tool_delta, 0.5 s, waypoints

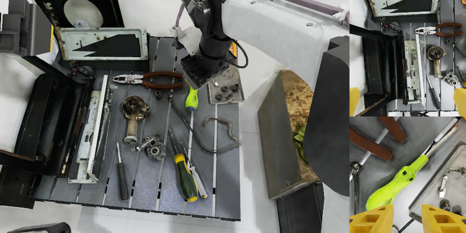R 41 484 349, -12 98 16, 80 0 60, 25. L -244 245 251, 6 89 46, 99 -2 -11, 94. Camera 555, -4 89 46, 100 5 0

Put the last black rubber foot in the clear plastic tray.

R547423516506507478499 L500500500
